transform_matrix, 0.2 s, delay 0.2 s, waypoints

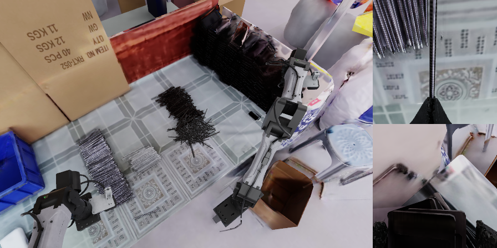R 216 -796 132, -18 -55 -82, -75 62 -25, 79. L 270 206 80, -1 1 -100, -99 11 1, 3. Camera 9 -16 861, 42 -30 -86, -57 -82 0
right matrix: -0.642 -0.746 -0.178 0.216 -0.565 0.617 -0.548 -0.796 0.519 -0.251 -0.817 0.132; gripper: 0.079
left matrix: -0.106 -0.994 -0.007 0.270 -0.994 0.106 0.006 0.206 -0.005 0.008 -1.000 0.080; gripper: 0.003

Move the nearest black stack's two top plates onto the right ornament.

right matrix: -0.641 -0.744 -0.192 0.214 -0.569 0.627 -0.532 -0.798 0.516 -0.232 -0.825 0.111; gripper: 0.081
left matrix: -0.106 -0.994 -0.012 0.270 -0.994 0.106 0.010 0.207 -0.009 0.013 -1.000 0.080; gripper: 0.000
